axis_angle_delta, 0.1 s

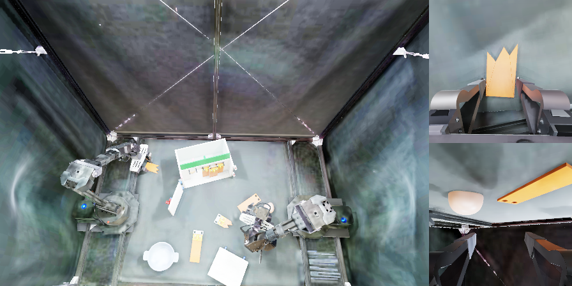R 21 -221 75, 82 -30 -49, 36 93 3, 60. L 247 350 14, -3 -21 -98, -97 22 -1, 43. Camera -238 6 1242, 46 0 -89, 2 -100 2

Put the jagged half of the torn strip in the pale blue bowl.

right position: -0.4 -2.0 -1.6; rotation: -0.36 0.10 -0.93 3.7; gripper: 6.0
left position: 0.0 0.0 0.0; rotation: -0.45 -0.39 -0.80 0.1; gripper: 2.6
